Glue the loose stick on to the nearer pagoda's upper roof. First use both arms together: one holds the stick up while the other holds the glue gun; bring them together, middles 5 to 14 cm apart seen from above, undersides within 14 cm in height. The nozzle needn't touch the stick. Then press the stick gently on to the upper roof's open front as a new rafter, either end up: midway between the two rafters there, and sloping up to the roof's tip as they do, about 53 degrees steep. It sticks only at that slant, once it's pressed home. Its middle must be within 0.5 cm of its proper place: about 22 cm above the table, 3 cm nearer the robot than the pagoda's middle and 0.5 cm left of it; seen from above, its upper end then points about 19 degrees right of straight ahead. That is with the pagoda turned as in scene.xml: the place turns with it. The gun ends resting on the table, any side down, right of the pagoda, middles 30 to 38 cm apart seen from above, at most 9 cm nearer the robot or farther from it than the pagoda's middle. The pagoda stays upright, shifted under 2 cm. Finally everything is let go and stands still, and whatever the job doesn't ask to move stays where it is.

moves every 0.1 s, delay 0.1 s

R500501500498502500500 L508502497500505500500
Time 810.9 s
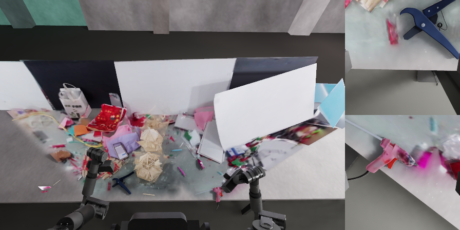C548 R597784355499596528575482564080e630774300 L390796373501600501600499502080e383773315

R502504499496504500500 L518505493499511500500
R501509499495508500500 L534511488499521500493
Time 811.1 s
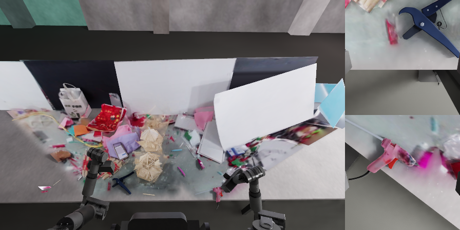C548 R597784355499596527575483564080e629774301 L392796372501600501600499497080e383773314

R500514499493512500500e504496504 L548515484500529500493
R498521499493517501493e503499500 L555519481499531501492
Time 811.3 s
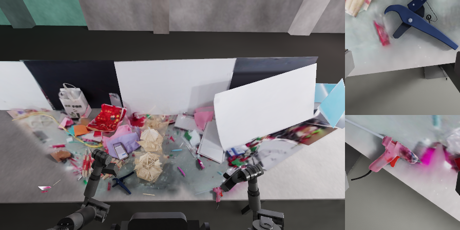C548 R596786355500597523580486559080e629774302 L400798370501600501598499479075e385774313

R502526499494521500493 L557521480499532501493e503506494
R499532498495522501493 L558522479499533500492e502504496
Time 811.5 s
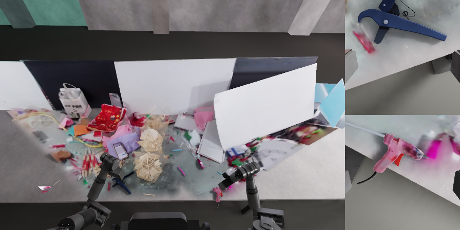C548 R596790355503598518587489547075e629774302 L412802367501600501590500457069e386776311

R498534497496522501495 L553522479499533501494
R498536496495522501494e492510485 L554523480500532501493
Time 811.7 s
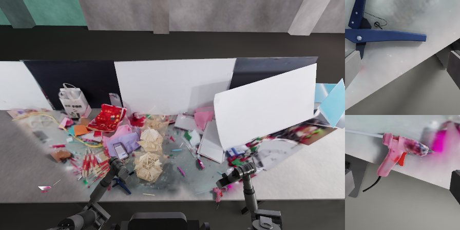C548 R596797355504599515594491532071e626777299 L424807364501600501576500436064e387777311

R497538496494522503495e493509486 L554524480500532501494
R499539496493522503494 L553526480499533501492
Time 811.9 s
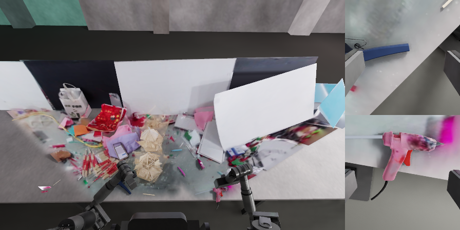C548 R595804355504599511598494517067e624779296 L435812360501600501559500419059e389777311

R499541496493523504495 L553527480499534501494
R498536496495519504495 L551527481499534501492
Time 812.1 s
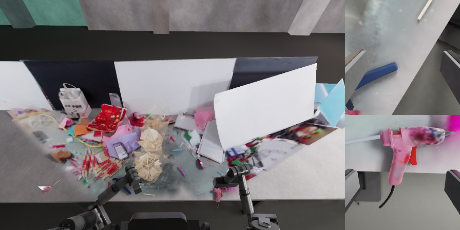C548 R594812355503600506600497500063e622781293 L446817356501600500536500407053e392777311

R499530495495515503500 L549527483500534501493
R500520496496510502500 L535520488500525500495e525504494
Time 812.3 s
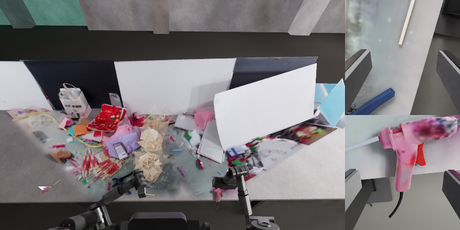C548 R593819355500600503599500488060e619783291 L457823353500600500511500401048e395776312

R501512497498507501500 L522513491500516500500e523507488
R502506498499504500500 L513506492499507500500
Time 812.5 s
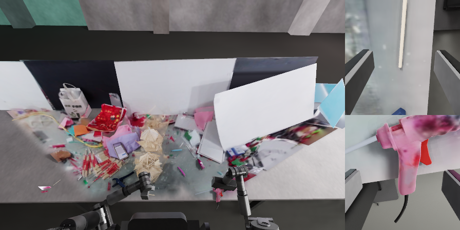C548 R593822355499600501598501482059e617784289 L463827352500600501494501400045e399777312

R502503498 L505502496
R503502498 L502500498
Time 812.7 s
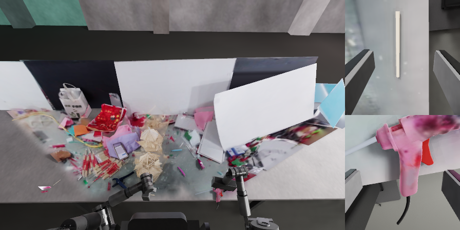C548 R593823355498600501598502480059e617784289 L465828351500600500490500400044e402777311

R503501498 L501500498
R503501498 L501500498
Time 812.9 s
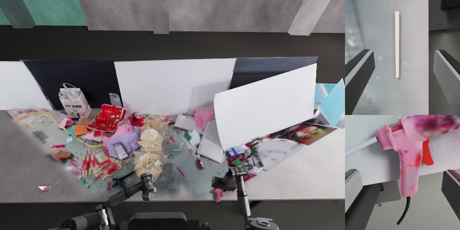C548 R593823355499600501598502480059e617784289 L465828351500600500490500400044e402778311

R502501498
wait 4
R500506494 L496507499
R500513487 L491513499
R500522479500499500493 L485522498500501500500
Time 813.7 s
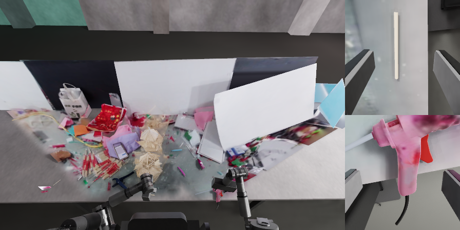C548 R593825353499600501598501479059e617785286 L465829350501600500490500400044e401778310

R500529474499499500493 L483528497e493514476
R500532480 L487527497e501514475
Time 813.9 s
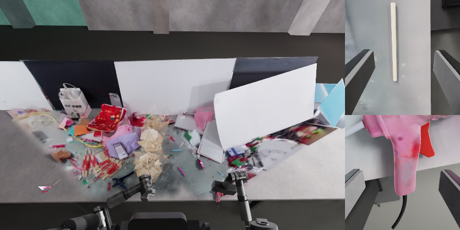C548 R594830349499600501598501479054e618786281 L462834351501600501489501401044e398780307

R500531491 L498524494
R500523496 L500516498
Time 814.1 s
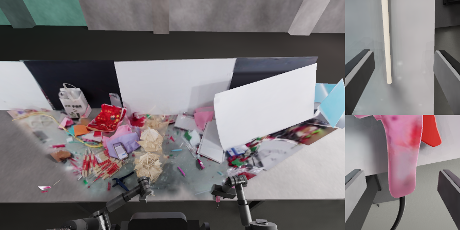C548 R594836346499600501598501479053e618787276 L460840350500600500489500401044e398782303

R500516497 L499511499
R500509499 L499506499e506504492
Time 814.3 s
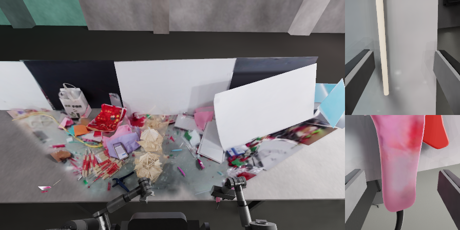C548 R594840346499600500598501479053e618787274 L460843350501600500489500401044e399783302

R500503499 L499502499e507503492
R500500499 L502500498
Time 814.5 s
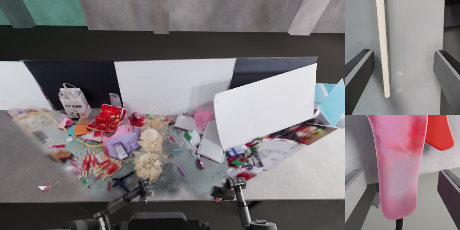C548 R594842346499600500598501479053e618788273 L460844350500600501489501401044e399784300

hold
hold
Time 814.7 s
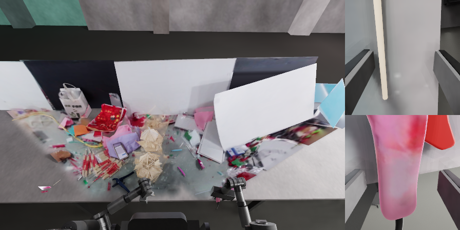C548 R594842345499600500598501479053e618788273 L460844350501600500489500401044e400784300

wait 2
L500501500
L500503500
L500502500
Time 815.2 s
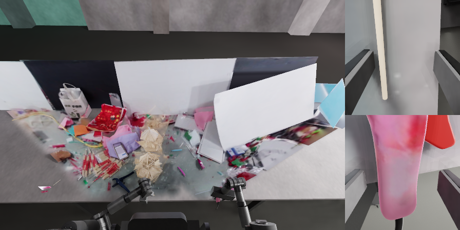C548 R594842345499600500598501479053e618788273 L460844350500600500489500401044e400784300

L500502500
L500500500
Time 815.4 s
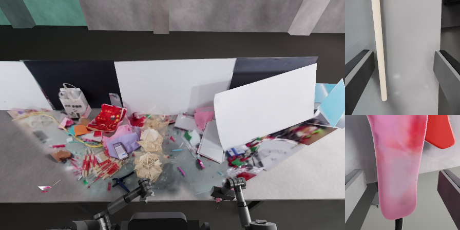C548 R594842345499600500598501479053e618788273 L460844349500600500489500401044e400784300

L500500500
L500500500
L499499500
L499499500
R500500500500500500460 L500500500500500500460
R500500500500500500460 L501500500500500500460
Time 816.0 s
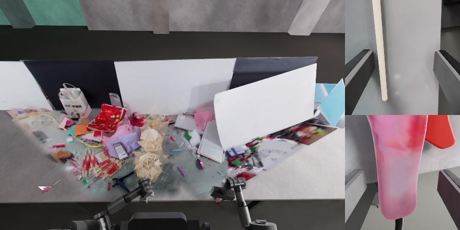C548 R594842345499600500598501479043e618788273 L460844350500600500489500401034e400784300

R500500500500500500467 L500500500500500500476
R500500500500500500473
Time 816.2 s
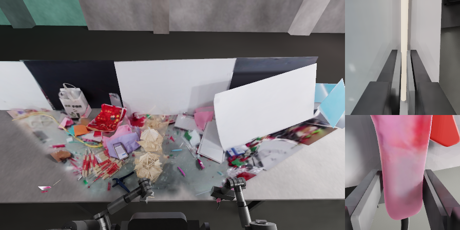C548 R594842345499600500598501479027e618788273 L460844350500600500489500401003e400784300

R500500500500500500473
R500500500500500500473
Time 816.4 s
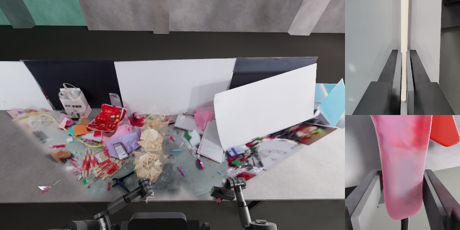C548 R594842345499600500598501479027e618788273 L460844350500600500489500401003e400784300

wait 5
R499492500 L500496500
R497483501 L500492500
R490466504500496500490 L500482501500499499498
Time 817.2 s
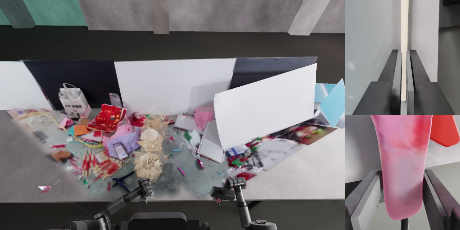C548 R594840345499600499598501480027e618787274 L460843349500600500489500401003e400784300

R484453505501493500490 L500475502
R476449510502488500490 L500468504500496497498e508499501
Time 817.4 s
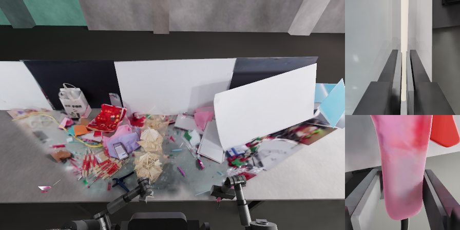C548 R591832345499600499598500483027e617787278 L459839349501600500490500401003e400784300

R469450512501485500490 L501463504500494496498e509499501
R462453514501484500490 L501461505500491494498
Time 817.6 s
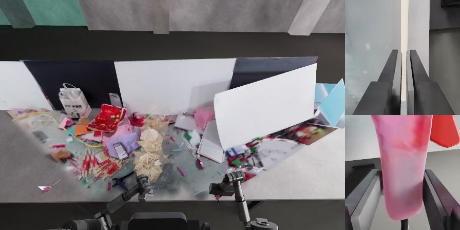C548 R586822346500600498600500492027e615786286 L459832350503600499493500400003e402783301

R457456514502484501490 L500460509501488493498
R452460515502484501490 L499460512501486492498
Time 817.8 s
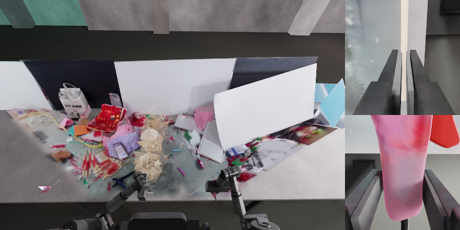C548 R578813348500600499600500504027e611784295 L459824351507600500501500400003e403783301

R449464515501484500490 L499460513501486491498e498494510
R446467515501485500490 L499462514502486490498e494494512
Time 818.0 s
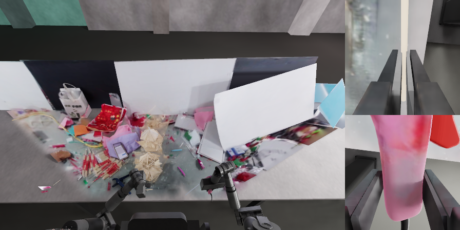C548 R568805350500600499599500516027e604781304 L459815353513599501512500401003e404782302

R445469515501485501490e468477542 L496464517503486491498
R442472515501485501490e467474539 L495466519503485492498
